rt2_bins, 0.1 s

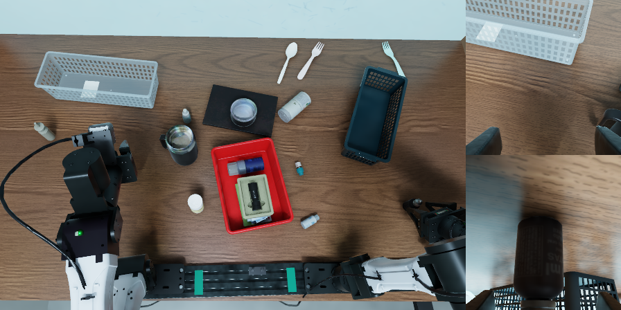R 170 -465 56, 62 19 -76, -29 96 1, 52. L 269 292 241, 83 15 -53, 17 -99 -1, 50. Camera 4 45 891, 36 -2 -93, -1 -100 2

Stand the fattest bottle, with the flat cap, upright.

0 128 129 133 112 131 142 108 128 128 128 128 128 128 118
